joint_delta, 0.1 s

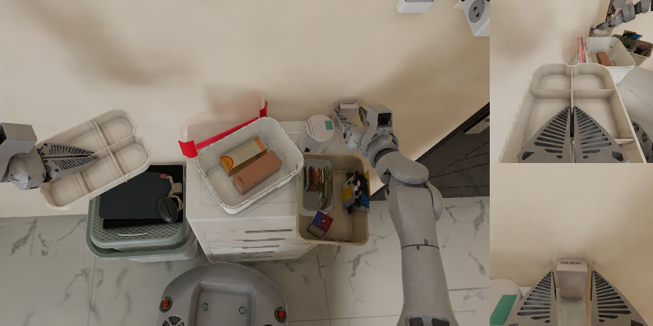R joints -31 -25 -21 -49 25 -27 14, 700 -316 87, 82 15 -56, 18 -98 0, 66. L joints 52 72 14 -93 -35 33 -59, 446 314 201, 42 -57 -71, -81 -59 0, 3. Base. Camera 165 -34 931, 38 0 -92, 8 -100 3

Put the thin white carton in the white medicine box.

R507507498522498518504501 L500500500500500500500497 B500500500
